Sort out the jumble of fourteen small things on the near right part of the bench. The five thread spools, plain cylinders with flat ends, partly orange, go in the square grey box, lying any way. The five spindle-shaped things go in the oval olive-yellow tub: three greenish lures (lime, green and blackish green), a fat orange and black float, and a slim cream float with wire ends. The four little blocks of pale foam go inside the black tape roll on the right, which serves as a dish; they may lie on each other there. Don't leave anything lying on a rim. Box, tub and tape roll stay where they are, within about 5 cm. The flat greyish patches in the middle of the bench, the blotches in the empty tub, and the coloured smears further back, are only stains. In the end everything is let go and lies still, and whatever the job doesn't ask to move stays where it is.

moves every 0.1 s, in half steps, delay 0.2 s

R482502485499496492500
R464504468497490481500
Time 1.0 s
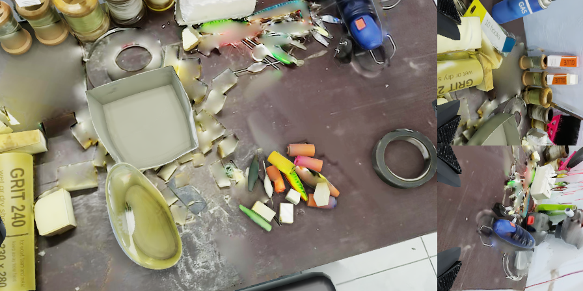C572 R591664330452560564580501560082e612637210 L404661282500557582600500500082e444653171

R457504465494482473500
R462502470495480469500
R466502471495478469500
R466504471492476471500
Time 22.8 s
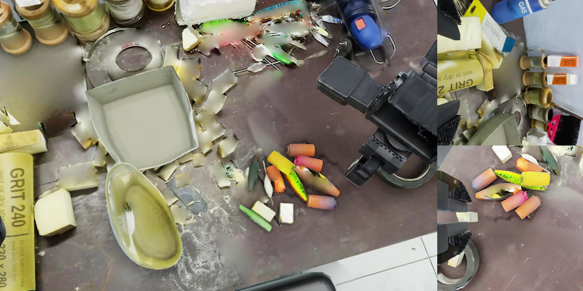C572 R561678299500600500567500575014e621585273 L404661282500557582600500500082e444653171

R559504525500512500490
R559504523500512502490
R559506523500512502490
R559504523500512500490
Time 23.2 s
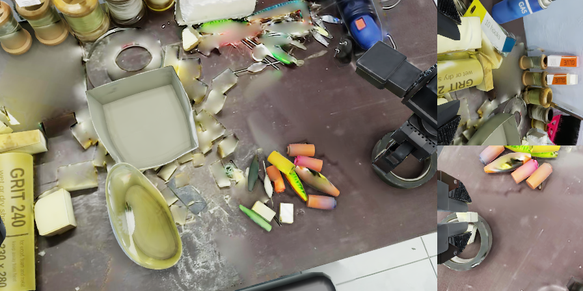C572 R575679305500600500573500569014e626584267 L404661282500557582600500500082e444653171

R554508520500508500490
R546510517500506500490
R535508511
R521514509
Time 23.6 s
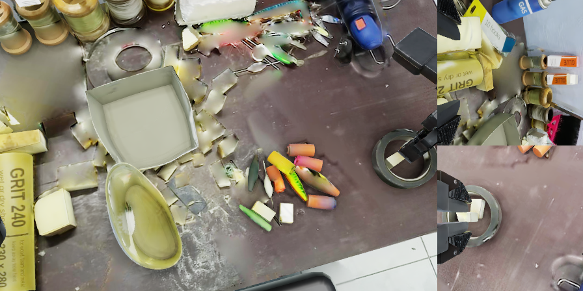C572 R585681308500600500576500565014e628584263 L404661282500557582600500500082e444653171

R510520503
R504522501
R502520498
R500512498
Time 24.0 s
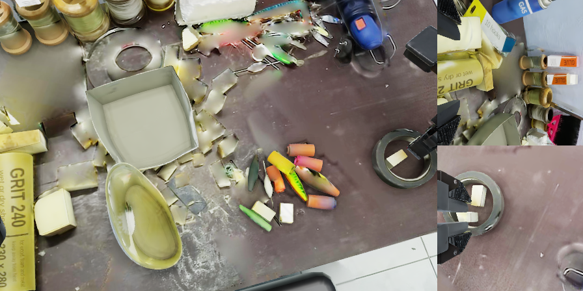C572 R588684310500600501577500564014e629584262 L404661282500557582600500500082e444653171

R498512498
R498512500
R498514498
R498514498
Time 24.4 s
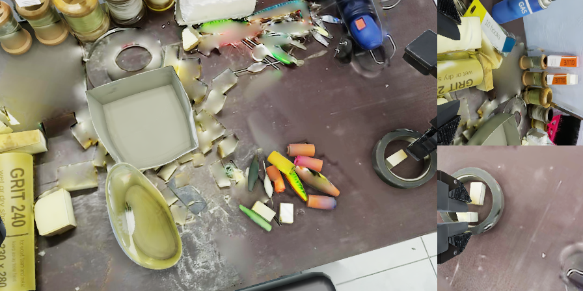C572 R589686310500600501577500564014e629585262 L404661282500557582600500500082e444653171

R496514497
R496508497
R498504500
hold
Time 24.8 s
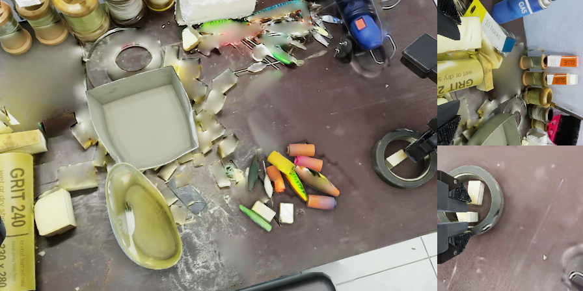C572 R589688310500600500577500564014e628585263 L404661282500557582600500500082e444653171

hold
R496502497
R496502497
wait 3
R498500500500500500514
R500500500500500500508
R500500500500500500506
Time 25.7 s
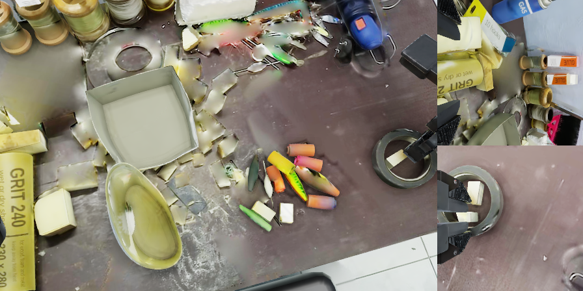C572 R588688310500600500577500564014e628585263 L404661282500557582600500500082e444653171

hold
hold
hold
R488480498
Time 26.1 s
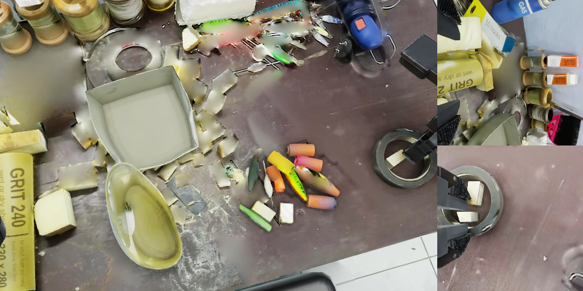C572 R588688310500600500577500564020e628585263 L404661282500557582600500500082e444653171

R479462495
R458462498
R444474496502496500500
R437482491500494500505
R437486491500494500505
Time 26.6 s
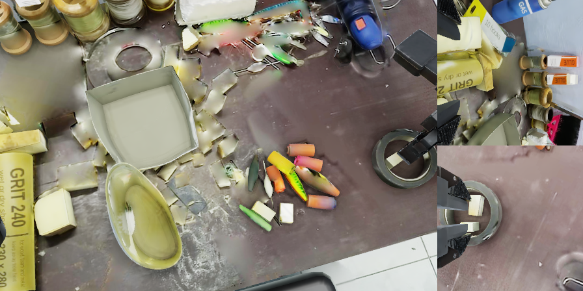C572 R581682307500600500576500565020e627585265 L404661282500557582600500500082e444653171

R437488489500494500506
R437488487
R437490487502496500505
R437490487502494500500
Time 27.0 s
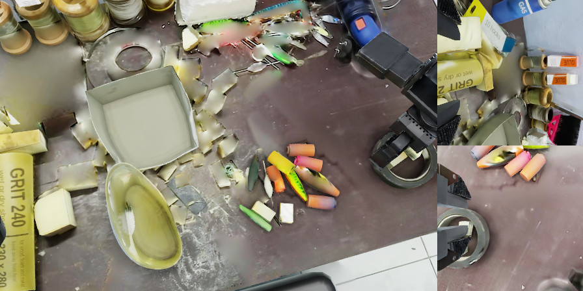C572 R566679305500600500574500567026e622585272 L404661282500557582600500500082e444653171

R435490486500494500506
R435490486500494500500
R437490487500494500506
R437490487
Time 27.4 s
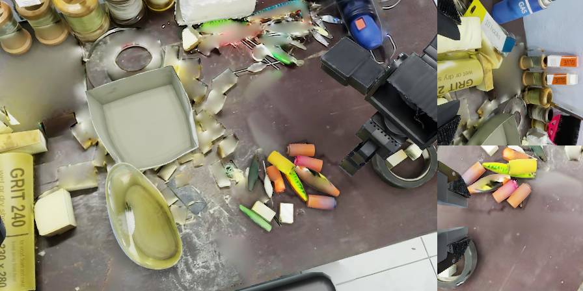C572 R554677302500600500572500569031e617585278 L404661282500557582600500500082e444653171

R441492489502496500505
R449494488
R459494490500496500500e475512519
R469496493e480512515
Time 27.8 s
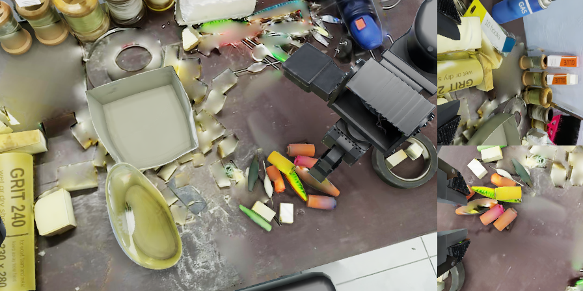C572 R542676299500600500571500571036e611586283 L404661282500557582600500500082e444653171

R472498496
R476498498
R480498499
R488498498
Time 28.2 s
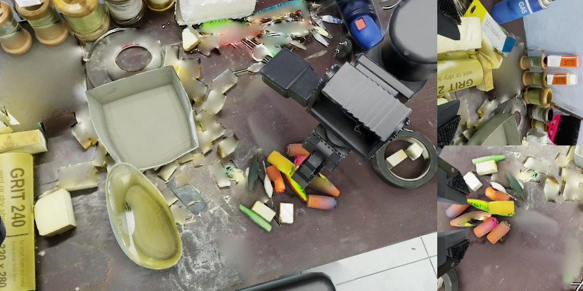C572 R537675298500600500570500572037e608587286 L404661282500557582600500500082e444653171

R492498499
R490500499
R488500498
R488500498
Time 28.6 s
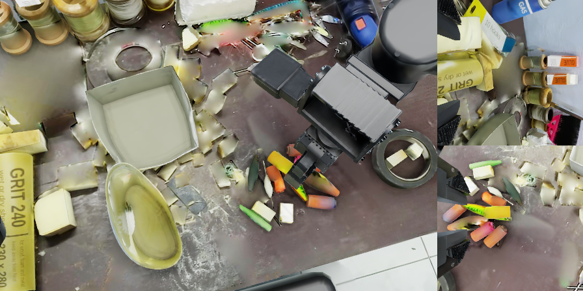C572 R534675297500600500570500572037e606587287 L404661282500557582600500500082e444653171

R490498499
R494498499
hold
hold
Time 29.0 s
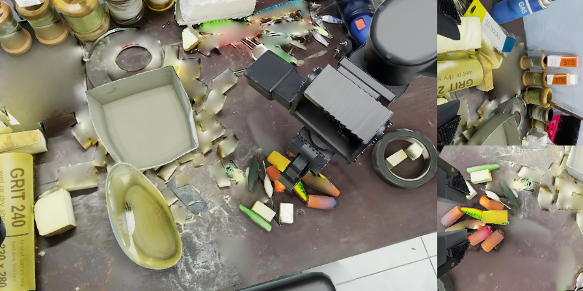C572 R533675297500600500570500572037e603588289 L404661282500557582600500500082e444653171

hold
R486518512500496500500
R472534524
R479548519
R490552511
R498546502
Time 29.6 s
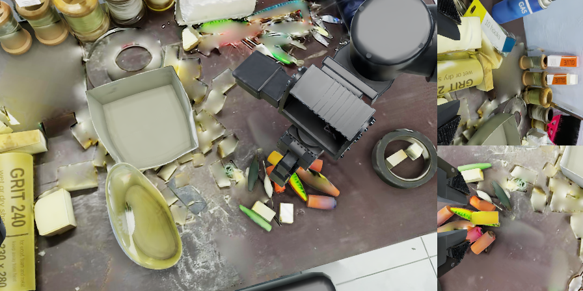C572 R529681300500600500568500573037e600590291 L404661282500557582600500500082e444653171

R498536500
R500528500
R500522500
R500512500500500500473
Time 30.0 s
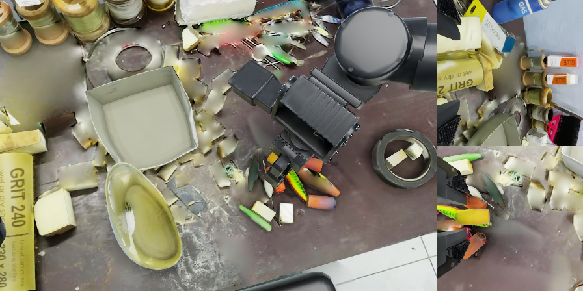C572 R528688301500600500568500573037e598593291 L404661282500557582600500500082e444653171

R500504500500500500473
R500502500500500500479
R500502500500500500491
R500502500500500500491
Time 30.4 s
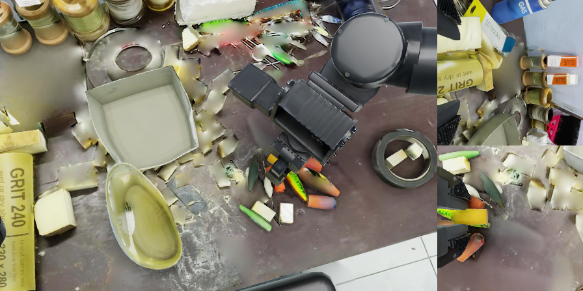C572 R528690301500600500568500573020e598594291 L404661282500557582600500500082e444653171

R500502500500500500491
R500484500
R500466500
R500434502
R502414502
R499442506
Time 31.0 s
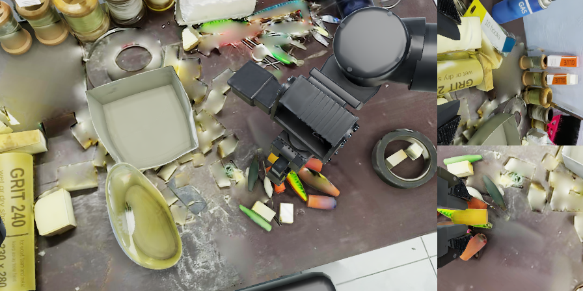C572 R529681300500600499568501573020e598592291 L404661282500557582600500500082e444653171

R499478508e504500499
R502496500e502508498
hold
hold
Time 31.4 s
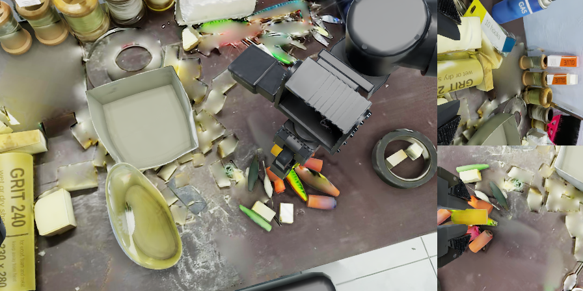C572 R529676300500600500568500573020e599589291 L404661282500557582600500500082e444653171

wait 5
R475494508
R451490515
R436492521504500503490
R436494523505500505490
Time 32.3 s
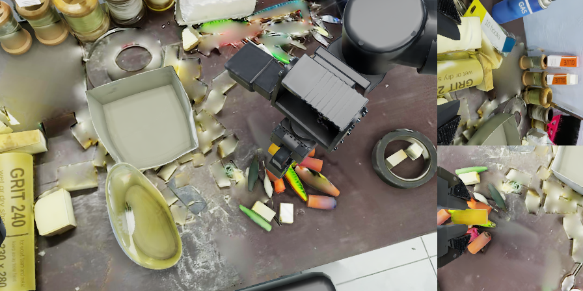C572 R524675301500600500568500574020e596589293 L404661282500557582600500500082e444653171

R434494523503500505490
R432494524503502507490
R432494524505502507490
R432496522505500505490
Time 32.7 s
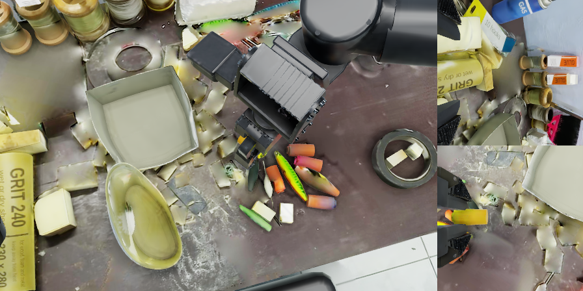C572 R511674306496600502568501574020e586589297 L404661282500557582600500500082e444653171

R430498520503500505490
R432498522503502507490
R434496525505502507490
R432498522505500505490
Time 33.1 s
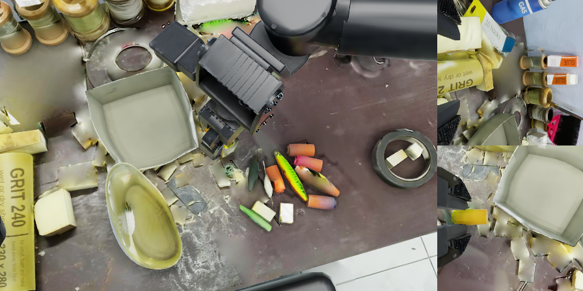C572 R497673310493600505568501574020e575590300 L404661282500557582600500500082e444653171

R430498520503500505490
R432498520503502507490
R434500523505502507490
R434502523505502507490
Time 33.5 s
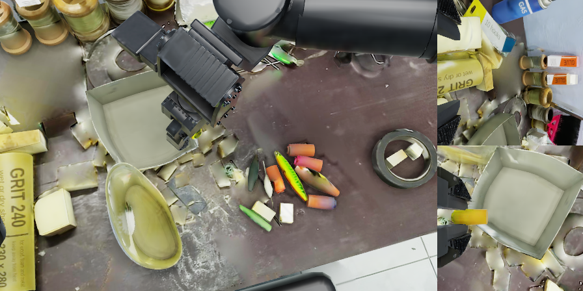C572 R484673314489599508567501574020e565590301 L404661282500557582600500500082e444653171

R439518517503500505490
R445534518503500505490e451530493
R464550509e465540491
R480552501499502504490
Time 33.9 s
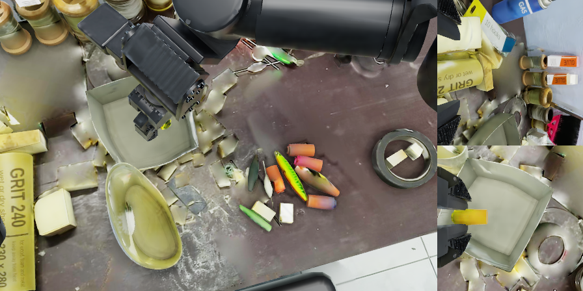C572 R470677318485598513567501574020e555593300 L404661282500557582600500500082e444653171

R488544500
R492536499
R496530499
R502528498
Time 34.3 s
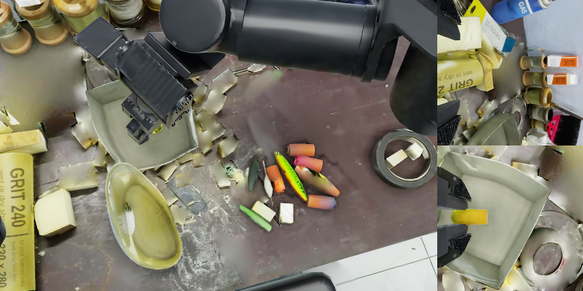C572 R468685319483598513568502574020e552598299 L404661282500557582600500500082e444653171

R500524498
R498518498
R498516498
R500514500
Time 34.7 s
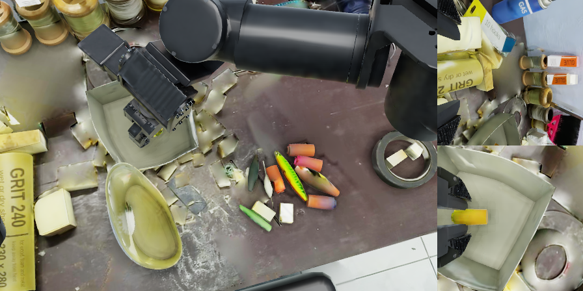C572 R468688319483598513568502574020e551600298 L404661282500557582600500500082e444653171

R500516498
R500516500
R500516498
R500510498
